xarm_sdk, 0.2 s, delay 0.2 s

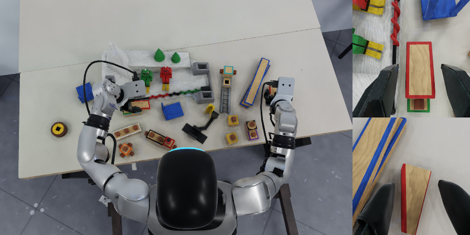R 364 -324 33, 75 -11 -65, -15 -99 -1, 46. L 328 147 71, 6 -51 -86, -99 -14 1, 45. Camera -32 36 1013, 31 -1 -95, -4 -100 0
right.set_servo_cartesian([363.7, -323.8, 32.8, -179.3, -49.4, -9.1])
right.set_gripper_position(481)
left.set_servo_cartesian([328.0, 147.2, 70.6, 179.6, -30.7, -81.9])
left.set_gripper_position(471)

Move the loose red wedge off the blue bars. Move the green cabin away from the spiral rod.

right.set_servo_cartesian([376.6, -326.7, 22.0, -179.3, -49.5, -9.2])
right.set_gripper_position(479)
left.set_servo_cartesian([328.6, 141.3, 51.5, 179.3, -29.9, -81.6])
left.set_gripper_position(468)
